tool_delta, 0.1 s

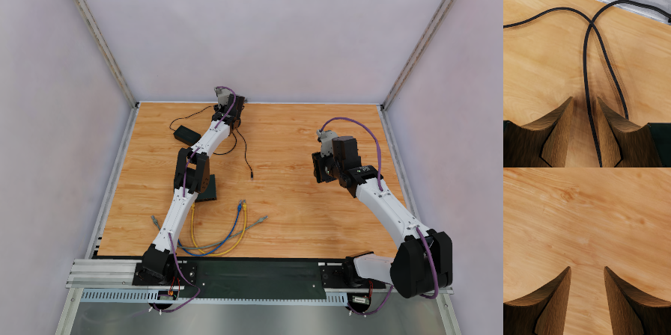R 236 825 473, -23 72 65, 94 0 34, 35. L -130 943 804, -35 55 76, 93 7 37, 24. Camera 963, 0 86 51, 100 0 0

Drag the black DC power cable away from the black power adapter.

R500500500500500500499 L502511504498505494499
